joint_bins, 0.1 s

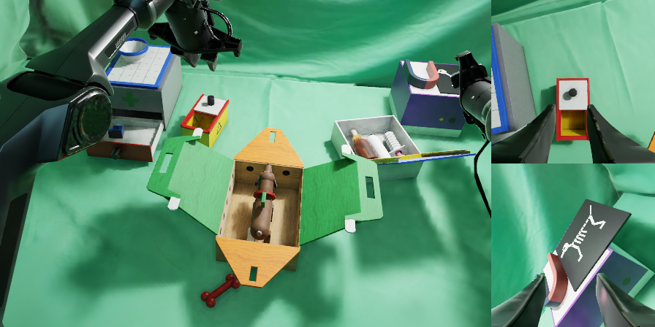R joints -6 120 -76 -5 -21 60, 587 -340 138, 94 -5 -35, -32 -52 -79, 46. L joints -17 132 -138 5 70 -4, 554 145 169, 47 -11 -88, -22 -98 0, 30. Camera -130 16 575, 72 5 -69, 10 -99 4

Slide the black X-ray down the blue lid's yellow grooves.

123 135 131 127 108 146 105 128 128 128 128 128 128 78
